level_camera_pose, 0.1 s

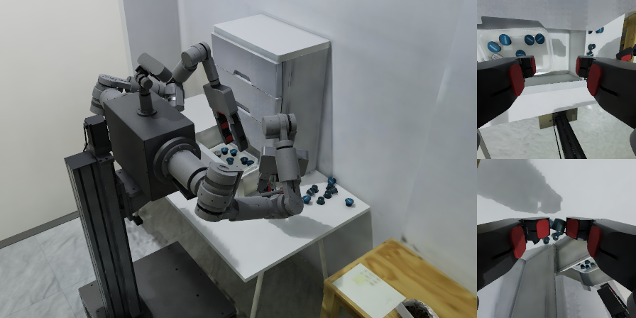R 158 1191 1480, -5 95 32, -99 -8 7, 11. L -13 1096 1723, 29 95 -8, 49 -22 -85, 106. Camera 1316, 0 56 83, 100 0 0
R540798620495595532401492507011 L497774681529595492549478415106

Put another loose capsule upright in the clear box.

R536788619485586548405501468002 L505775666534592479544464417106
